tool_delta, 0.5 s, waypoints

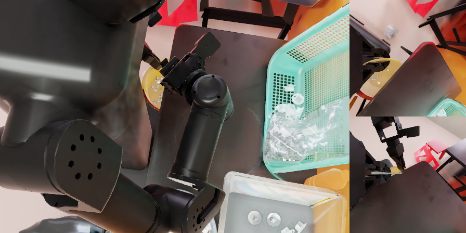R -17 921 441, -20 89 41, 70 42 -57, 3. L -55 1050 543, 52 85 -7, 43 -33 -84, 7. Camera 990, 0 95 32, 100 0 0

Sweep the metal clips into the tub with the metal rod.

R497510497498499498497 L498481498500500500493
